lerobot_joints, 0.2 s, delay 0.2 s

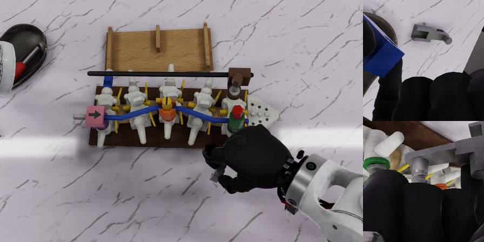R joints -96 -34 48 -121 -46 0 3, 280 -52 107, -23 62 -75, -94 -33 1, 12, tips -10 -133 203, -3 -147 195, -24 -125 103, -9 -127 94, 10 -120 89. L joints 64 -43 -51 -92 84 34 -68, 476 418 114, -13 10 -99, 70 72 -1, 18, tips 0 146 193, 3 163 186, -15 136 94, 0 135 82, 16 126 79. Camera 151 -2 700, 35 2 -93, 0 -100 -2
{"right_j1.pos": -95.7, "right_j2.pos": -33.6, "right_j3.pos": 47.8, "right_j4.pos": -120.9, "right_j5.pos": -45.9, "right_j6.pos": 0.3, "right_j7.pos": 3.4, "right_grip.pos": 13, "right_thumb_x.pos": -9.6, "right_thumb_y.pos": -133.3, "right_thumb_z.pos": 203.3, "right_index_x.pos": -3.4, "right_index_y.pos": -146.6, "right_index_z.pos": 194.9, "right_middle_x.pos": -24.2, "right_middle_y.pos": -124.9, "right_middle_z.pos": 103.2, "right_ring_x.pos": -8.6, "right_ring_y.pos": -126.9, "right_ring_z.pos": 94.0, "right_little_x.pos": 9.8, "right_little_y.pos": -120.1, "right_little_z.pos": 89.3, "left_j1.pos": 64.3, "left_j2.pos": -43.2, "left_j3.pos": -50.8, "left_j4.pos": -91.7, "left_j5.pos": 84.5, "left_j6.pos": 33.8, "left_j7.pos": -68.5, "left_grip.pos": 19, "left_thumb_x.pos": -0.2, "left_thumb_y.pos": 146.2, "left_thumb_z.pos": 193.2, "left_index_x.pos": 2.6, "left_index_y.pos": 163.5, "left_index_z.pos": 185.7, "left_middle_x.pos": -14.8, "left_middle_y.pos": 135.7, "left_middle_z.pos": 93.9, "left_ring_x.pos": 0.3, "left_ring_y.pos": 135.5, "left_ring_z.pos": 82.4, "left_little_x.pos": 15.9, "left_little_y.pos": 126.5, "left_little_z.pos": 79.4}

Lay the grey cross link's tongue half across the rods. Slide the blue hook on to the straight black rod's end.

{"right_j1.pos": -72.7, "right_j2.pos": -51.3, "right_j3.pos": 37.2, "right_j4.pos": -104.4, "right_j5.pos": -57.7, "right_j6.pos": -29.3, "right_j7.pos": 6.3, "right_grip.pos": 0, "right_thumb_x.pos": -9.8, "right_thumb_y.pos": -133.4, "right_thumb_z.pos": 203.3, "right_index_x.pos": -3.4, "right_index_y.pos": -146.6, "right_index_z.pos": 194.9, "right_middle_x.pos": -24.2, "right_middle_y.pos": -124.9, "right_middle_z.pos": 103.2, "right_ring_x.pos": -8.6, "right_ring_y.pos": -126.9, "right_ring_z.pos": 94.0, "right_little_x.pos": 9.7, "right_little_y.pos": -120.1, "right_little_z.pos": 89.2, "left_j1.pos": 68.3, "left_j2.pos": -42.5, "left_j3.pos": -45.2, "left_j4.pos": -101.3, "left_j5.pos": 80.7, "left_j6.pos": 21.1, "left_j7.pos": -51.5, "left_grip.pos": 0, "left_thumb_x.pos": -0.4, "left_thumb_y.pos": 146.4, "left_thumb_z.pos": 193.2, "left_index_x.pos": 2.6, "left_index_y.pos": 163.5, "left_index_z.pos": 185.7, "left_middle_x.pos": -14.9, "left_middle_y.pos": 135.8, "left_middle_z.pos": 93.9, "left_ring_x.pos": 0.2, "left_ring_y.pos": 135.5, "left_ring_z.pos": 82.4, "left_little_x.pos": 15.9, "left_little_y.pos": 126.5, "left_little_z.pos": 79.4}
